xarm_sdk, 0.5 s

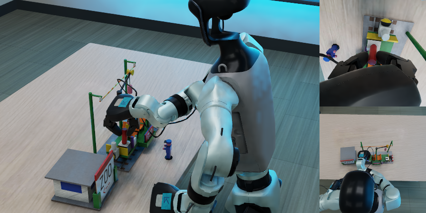R 300 36 101, 2 -23 -97, 98 22 -3, 13, tips -10 71 124, -9 92 122, -47 42 56. L 62 184 60, -6 -82 -57, 100 -7 0, 31, tips 11 60 126, 12 98 130, 46 40 54. Camera -291 1056 861, 37 -79 -50, -91 -42 0
right.set_servo_cartesian([300.3, 36.1, 100.8, -178.0, 13.1, 103.0])
right.set_gripper_position(119)
right.move_thumb(-9.9, 71.4, 124.4)
right.move_index(-8.7, 92.1, 122.0)
right.move_middle(-46.9, 42.4, 55.7)
left.set_servo_cartesian([61.7, 184.4, 60.4, 180.0, 55.0, 86.0])
left.set_gripper_position(276)
left.move_thumb(11.4, 60.1, 126.4)
left.move_index(11.7, 98.3, 129.8)
left.move_middle(45.7, 39.5, 54.3)

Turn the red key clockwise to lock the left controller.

right.set_servo_cartesian([299.7, 36.8, 99.6, -178.0, 13.2, 103.1])
right.set_gripper_position(272)
right.move_thumb(-10.6, 67.5, 125.5)
right.move_index(-9.7, 95.4, 123.1)
right.move_middle(-46.9, 42.4, 55.6)
left.set_servo_cartesian([61.6, 184.7, 60.5, 179.9, 55.0, 85.9])
left.set_gripper_position(326)
left.move_thumb(11.3, 60.4, 126.4)
left.move_index(11.5, 97.6, 129.7)
left.move_middle(45.7, 39.5, 54.2)
